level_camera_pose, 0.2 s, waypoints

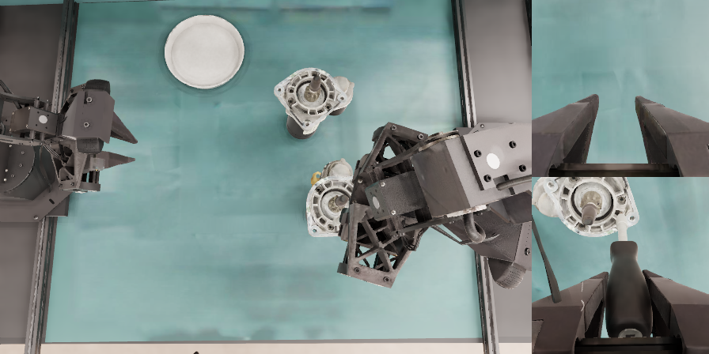R 114 465 48, -5 100 0, -30 -2 -95, 22. L -206 627 167, 57 82 0, -1 1 -100, 24. Camera 799, 2 98 19, 100 -2 0
R529616262495600500470498405022 L448657292557582500499501400024

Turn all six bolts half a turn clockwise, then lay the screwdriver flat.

R529620261496600500471499404000 L448657292557582500499501400025
